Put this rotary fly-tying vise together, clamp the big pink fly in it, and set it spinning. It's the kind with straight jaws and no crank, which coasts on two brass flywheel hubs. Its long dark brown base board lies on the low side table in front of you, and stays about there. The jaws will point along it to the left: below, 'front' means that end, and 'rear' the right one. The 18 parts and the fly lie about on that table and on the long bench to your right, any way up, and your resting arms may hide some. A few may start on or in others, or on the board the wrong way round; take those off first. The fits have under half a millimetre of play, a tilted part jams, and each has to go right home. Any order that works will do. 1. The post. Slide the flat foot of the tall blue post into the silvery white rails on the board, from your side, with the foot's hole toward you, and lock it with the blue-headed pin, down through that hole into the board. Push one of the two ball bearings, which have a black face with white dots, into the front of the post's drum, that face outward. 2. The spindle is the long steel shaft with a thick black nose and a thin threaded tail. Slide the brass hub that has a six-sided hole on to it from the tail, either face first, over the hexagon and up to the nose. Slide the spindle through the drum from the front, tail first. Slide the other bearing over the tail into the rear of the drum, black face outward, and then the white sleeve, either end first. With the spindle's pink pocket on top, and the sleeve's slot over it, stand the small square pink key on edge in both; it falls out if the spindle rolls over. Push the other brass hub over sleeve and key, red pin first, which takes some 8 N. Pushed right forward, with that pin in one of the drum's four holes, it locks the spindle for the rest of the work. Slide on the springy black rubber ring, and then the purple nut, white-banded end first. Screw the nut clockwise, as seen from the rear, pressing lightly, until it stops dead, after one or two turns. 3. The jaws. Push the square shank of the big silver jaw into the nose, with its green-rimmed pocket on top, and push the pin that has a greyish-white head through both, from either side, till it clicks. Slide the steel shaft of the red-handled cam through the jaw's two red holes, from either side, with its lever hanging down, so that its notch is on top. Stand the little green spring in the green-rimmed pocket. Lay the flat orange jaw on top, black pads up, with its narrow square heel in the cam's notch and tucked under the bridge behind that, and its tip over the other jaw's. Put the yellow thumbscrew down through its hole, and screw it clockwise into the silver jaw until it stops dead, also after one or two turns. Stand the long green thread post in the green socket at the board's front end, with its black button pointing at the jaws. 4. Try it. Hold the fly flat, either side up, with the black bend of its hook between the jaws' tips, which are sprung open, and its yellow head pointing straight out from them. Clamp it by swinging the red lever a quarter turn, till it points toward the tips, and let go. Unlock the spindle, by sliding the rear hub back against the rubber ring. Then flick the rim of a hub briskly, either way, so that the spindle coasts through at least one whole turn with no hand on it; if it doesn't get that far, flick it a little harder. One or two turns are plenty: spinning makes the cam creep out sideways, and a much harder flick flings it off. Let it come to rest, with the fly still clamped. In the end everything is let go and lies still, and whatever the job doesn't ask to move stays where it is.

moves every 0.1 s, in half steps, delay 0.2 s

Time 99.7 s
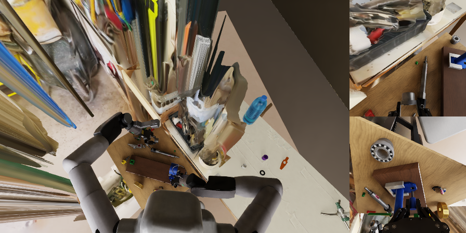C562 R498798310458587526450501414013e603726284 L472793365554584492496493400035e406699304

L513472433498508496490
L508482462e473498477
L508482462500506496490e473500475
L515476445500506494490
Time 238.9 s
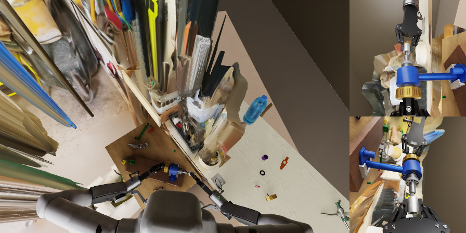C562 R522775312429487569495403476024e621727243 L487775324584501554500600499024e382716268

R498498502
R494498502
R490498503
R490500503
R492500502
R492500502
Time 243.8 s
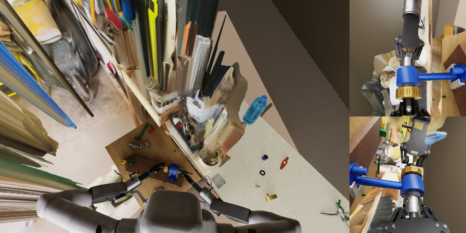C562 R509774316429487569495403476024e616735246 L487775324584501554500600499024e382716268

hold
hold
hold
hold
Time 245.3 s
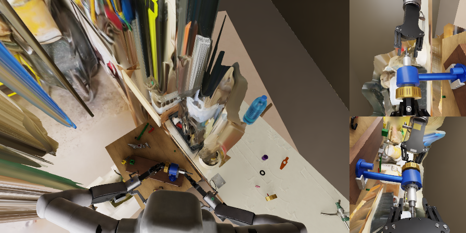C562 R516775311430487570495403477042e619731243 L487775324584501554500600499024e382716268

R530504490494506498500
R530502490496506496500
R530502490496506496500
R520502493
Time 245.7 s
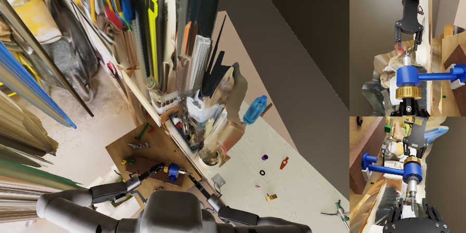C562 R521776309433490573493402480042e621727241 L487775324584501554500600499024e382716268

R520502497496504498500
R526502499494506498500
R532502498494508498500
R532502498496508496500
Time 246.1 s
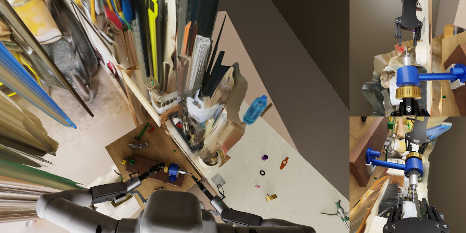C562 R526776308435493576490402483042e623723240 L487775324584501554500600499024e382716268

R530502498494508496500
R530500498494508496500
R532500498494508496500
R532502498494506496500
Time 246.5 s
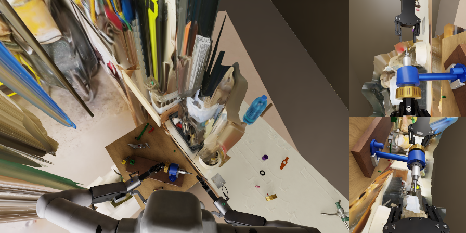C562 R532776308439498579488402488042e624719239 L487775324584501554500600499024e382716268

R530502500494506496500
R530502502494508496500
R530502502494508496500
R530504502494508494500
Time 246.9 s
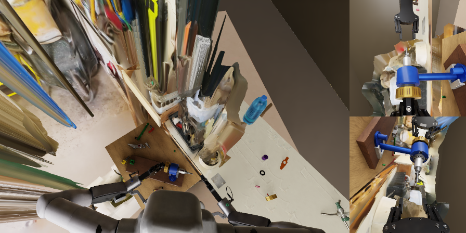C562 R538776308443503582485401492042e626714238 L487775324584501554500600499024e382716268

R532504504494508494500
R532504504494508496500
R530504502494506496500
R526502503494506496500
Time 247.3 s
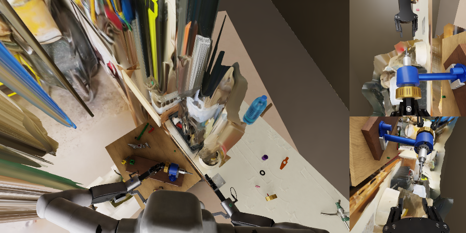C562 R544777309448508585481402498042e627709237 L487775324584501554500600499024e382716268

R526502505494506496475
R528504507494506494475
R530506506494508494485
R530504506494508494500
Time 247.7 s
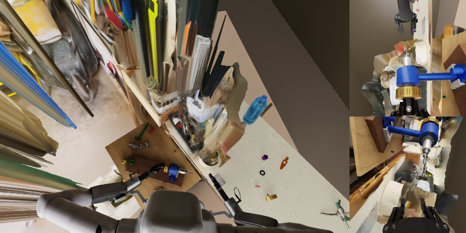C562 R550778310452513587479402503027e628705237 L487775324584501554500600499024e382716268

R528504509494508494500
R530504508494506494500
R528502509494506496500
R524500507494506496500
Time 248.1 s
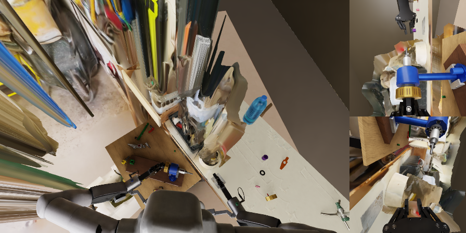C562 R556779312457519588475403509018e628701237 L487775324584501554500600499024e382716268

R522502509494506496500
R527504511494506496500
R529504513494506496500
R529502513494508496500
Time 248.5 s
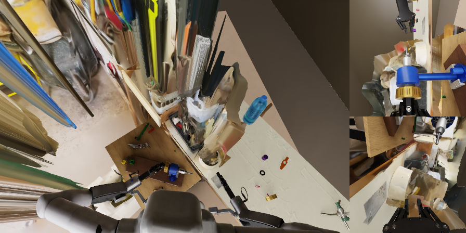C562 R561780313461524589474405515018e628697236 L487775324584501554500600499024e382716268

R529502511494508494500
R527504511494506494500
R529504513494506496500
R522500509496506496500
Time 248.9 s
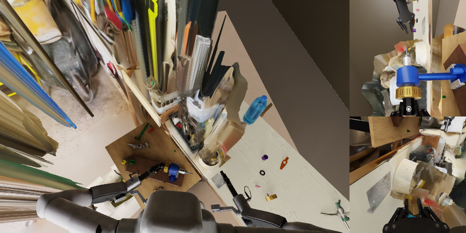C562 R566781315467530589471406521018e628694236 L487775324584501554500600499024e382716268

R522502509496506496500
R525504511494508496500
R529504513494508496500
R529502513494506496500
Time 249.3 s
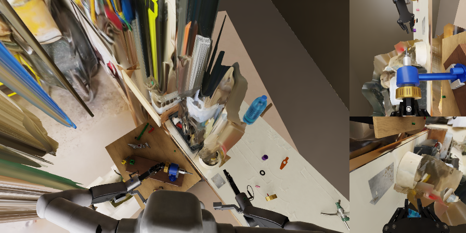C562 R571782317471535589470408526018e628691236 L487775324584501554500600499024e382716268

R529504513492506496500
R529502513494508496500
R527502513494508496500
R518502509496504498500
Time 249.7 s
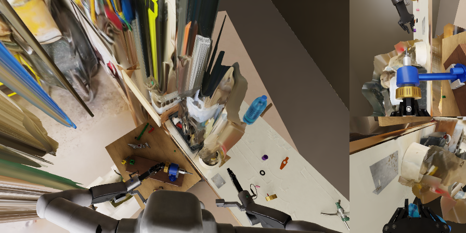C562 R577783319477540589470411533018e628689236 L487775324584501554500600499024e382716268

R518500509496504498500e498486508
R527504511494508496500e498484508
R528508507490508497500
R528508507490508499500
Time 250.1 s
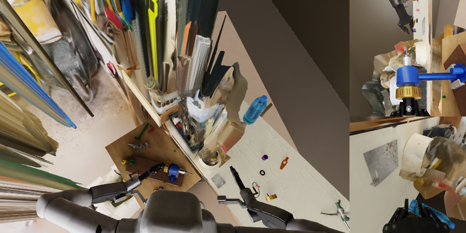C562 R581784321481544588470412537018e628687236 L487775324584501554500600499024e382716268

R529504511492508498500
R529502511492508496500
R527502511494506496500
R525500511494508498500
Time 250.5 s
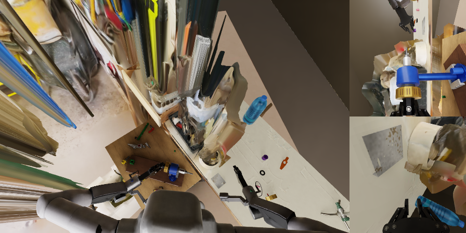C562 R587786322487550585471416545018e628684236 L487775324584501554500600499024e382716268

R529502511492510498500
R529500511492508498500
R529502511492508498500
R533502512492510498500
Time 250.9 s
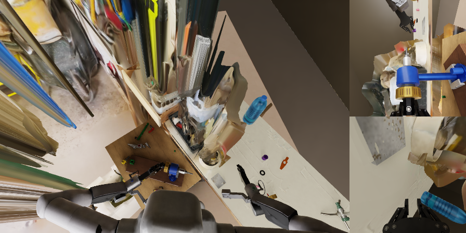C562 R592786324493556583473419552018e627683236 L487775324584501554500600499024e382716268

R529500513492510498500
R529500511490510501500
R530500508488510501500
R532498508490510501500
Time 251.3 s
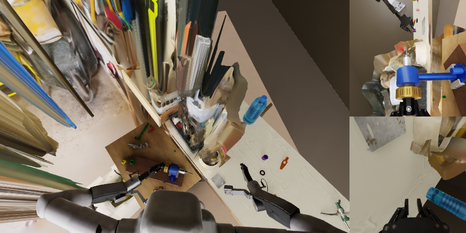C562 R598788326498562579476423560018e627681236 L487775324584501554500600499024e382716268

R532498508490510501500
R530500506490510501500
R530498506488512501500
R530498502486512503500
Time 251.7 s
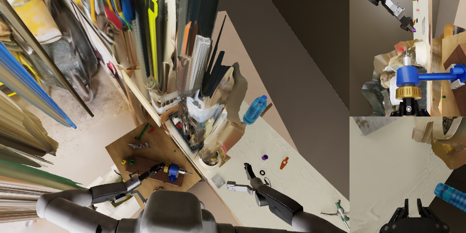C562 R604788326503568573482429568018e627679235 L487775324584501554500600499024e382716268

R530494504486514503500
R528496505488512501500
R526494501486512503500
R528496493482514507500
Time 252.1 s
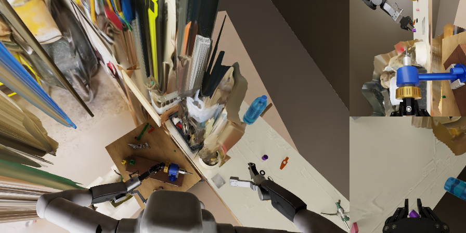C562 R609789326508576564490436577018e626678234 L487775324584501554500600499024e382716268

R528492493482514507500
R525492489482514505500
R521492485480514507500
R519494483482514507500
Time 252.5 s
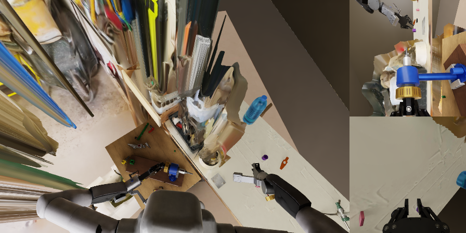C562 R614789323510585552500447585018e626676234 L487775324584501554500600499024e382716268

R517492483484512505500
R511492477482512507500
R511492475482512507500
R509492484488508505500
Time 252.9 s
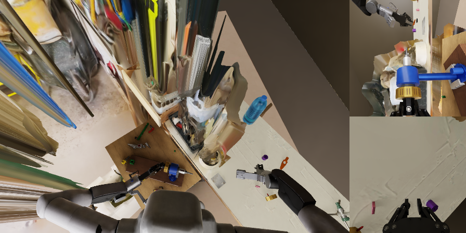C562 R617788319509592538511461591018e626675233 L487775324584501554500600499024e382716268

R507494482488506505500
R505494476486508505500
R505492476486508505500
R505492476486508505500
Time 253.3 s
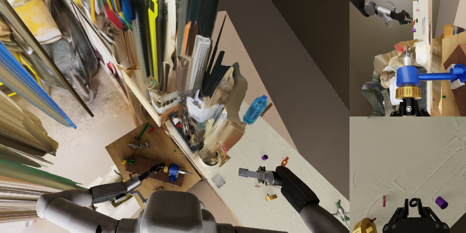C562 R618788313507596528518472594018e625674233 L487775324584501554500600499024e382716268

R505494482490506503500
R503496484492506502500
R503496480490506504500e502506492
R505494480490506504500e501508490
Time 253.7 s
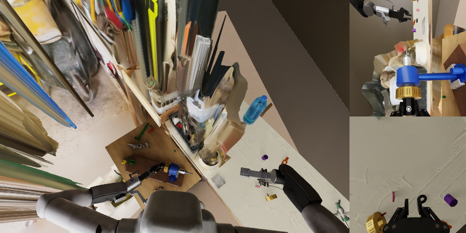C562 R618787309505598519523481595018e625673232 L487775324584501554500600499024e382716268

R501496486492506504500
R499498486492506502500
R499498486492504502500
R499498488494504502500
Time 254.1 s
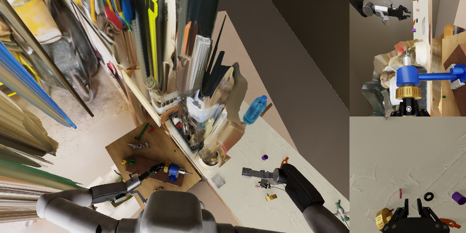C562 R619786304503599511527488595018e625674231 L487775324584501554500600499024e382716268

R499498488494504502500
R502498492
R502502496
R502506494498502502500
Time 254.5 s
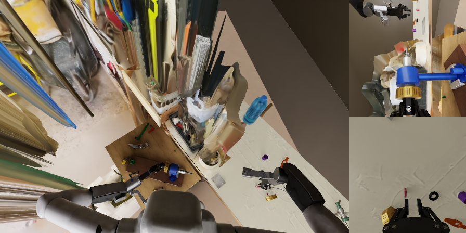C562 R618785302502600507530493595018e625674231 L487775324584501554500600499024e382716268

R501508490
R501510490496502500500e504514498
R499510490494502500500e506518498
R496508496
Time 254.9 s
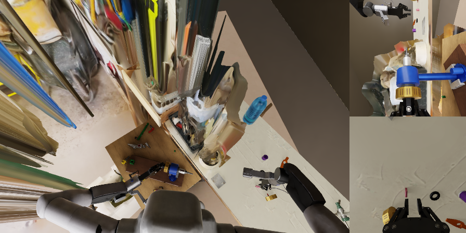C562 R619786301501600506530494595018e625674231 L487775324584501554500600499024e382716268

R500506496498502502500
R502508494
R500508494496502502500
R498508492
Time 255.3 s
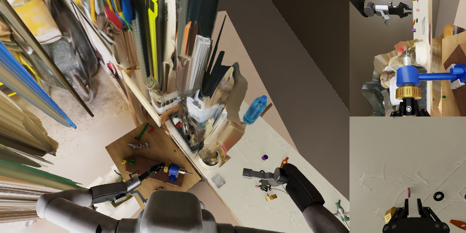C562 R619787300501600504531496595018e626676231 L487775324584501554500600499024e382716268

R498508494496502502500
R500508494
R500506496
R500504498
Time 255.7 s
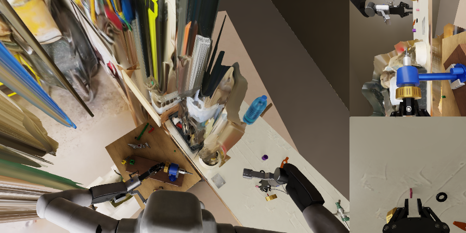C562 R618789299500600501532499595018e626677231 L487775324584501554500600499024e382716268

R500504498
R498502498
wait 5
R500508498
R500514498500498500500
R500518498500496500500
R502516498500496498500
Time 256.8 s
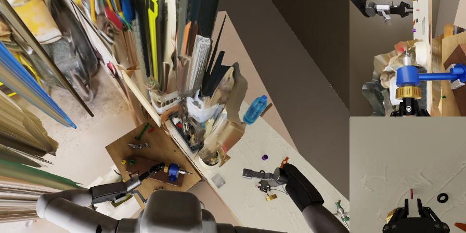C562 R618790298499600501532499595018e626677232 L487775324584501554500600499024e382716268

R502514498
R500512498500496500500
R500512498
R502510500
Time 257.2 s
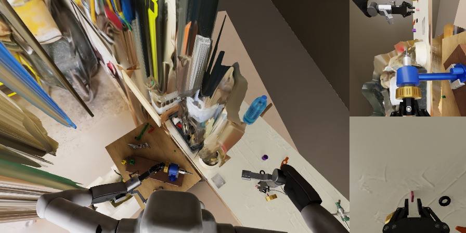C562 R618792298500600501530499595018e626679232 L487775324584501554500600499024e382716268

R502510500
R502510500
R502510500
R502510500
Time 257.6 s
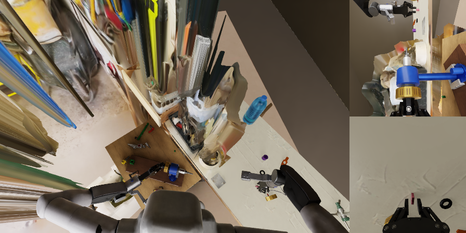C562 R618794298500600501529499596018e627680233 L487775324584501554500600499024e382716268

R502510500
R502510498
R502510498
R502506500
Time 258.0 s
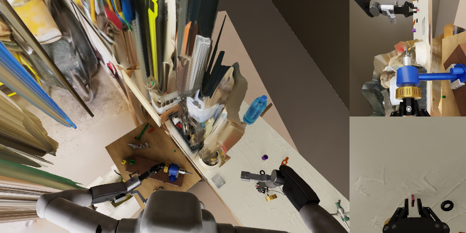C562 R618796298500600502529499596018e627681233 L487775324584501554500600499024e382716268

R502504500500500500493
R502504500500498500493
R502504500500498498494
R502504500
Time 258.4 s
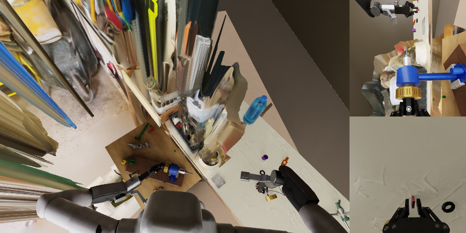C562 R618797298500600502528499596014e627682234 L487775324584501554500600499024e382716268

R500502500500500500490
R500500500500500500491
hold
hold
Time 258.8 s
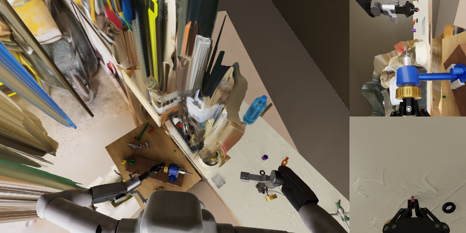C562 R618798298500600501528499596005e627682234 L487775324584501554500600499024e382716268

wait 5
R500488500
R500476500500500502496
R500468504
R500468504
R498468504
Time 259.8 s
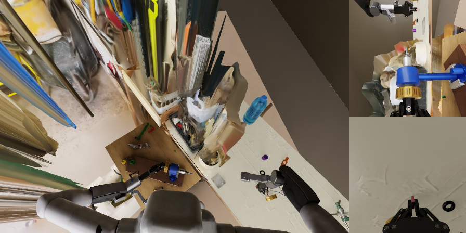C562 R618795297499600501528499596005e627680233 L487775324584501554500600499024e382716268

R490472504502502506496
R480478507503504510496
R480480507503506510496
R478480505505504512496
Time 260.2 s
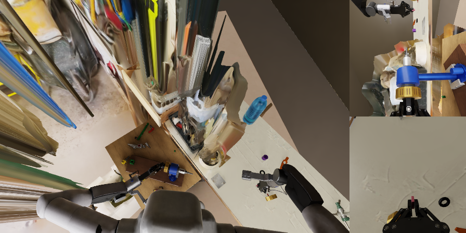C562 R616790298496600501529500596005e626677232 L487775324584501554500600499024e382716268

R478480505505504512496
R484484505502504508496
R482486505503502510496
R476486505505504512496
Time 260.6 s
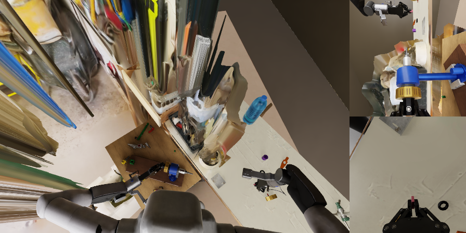C562 R611786299488599504533500595005e625675230 L487775324584501554500600499024e382716268

R478486505505506512496
R476484505503504512496
R476484505503504512496
R484490505502502508496
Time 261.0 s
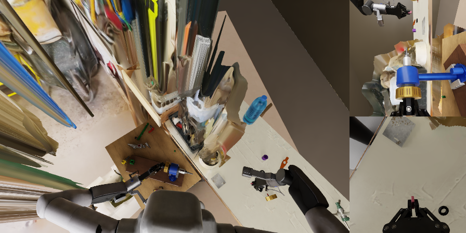C562 R606784300480598506535501594005e625674229 L487775324584501554500600499024e382716268

R484490505504504508496
R478486505505504512496e499506486
R476486503503504514496e499508484
R472484509505504514496
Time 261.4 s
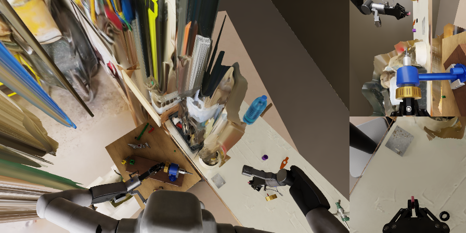C562 R602782300473596509538502593005e624673228 L487775324584501554500600499024e382716268

R474486507505504514496
R484490505502504508496
R486490505502504506496
R476486505503502510496
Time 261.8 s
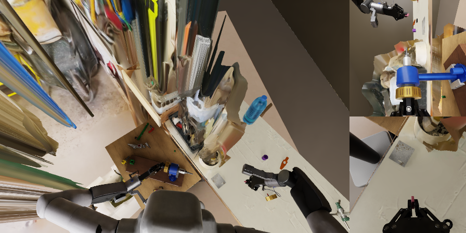C562 R597779301465593511540504592005e624674226 L487775324584501554500600499024e382716268

R474486505503502512496
R474488505503504510496
R474488505503504510496
R474486503503502512496
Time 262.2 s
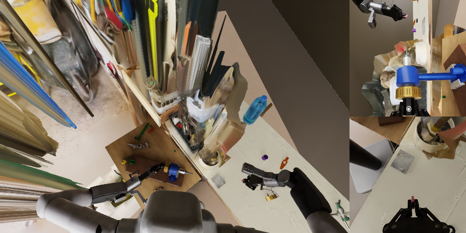C562 R592777302459590514542506591005e624674225 L487775324584501554500600499024e382716268

R480488505502502508496
R480490503502502506496e501512490
R476488505502502508496e502514492
R470486508502500508496
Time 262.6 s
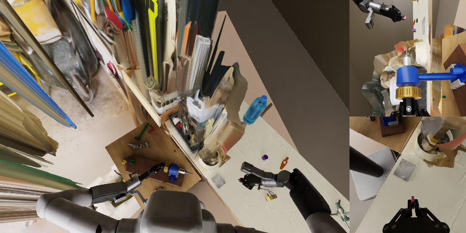C562 R588775303453587515543508590005e624674224 L487775324584501554500600499024e382716268

R470488508500500508496
R468488506500500508496
R470486508500500508496
R470486508502500508496
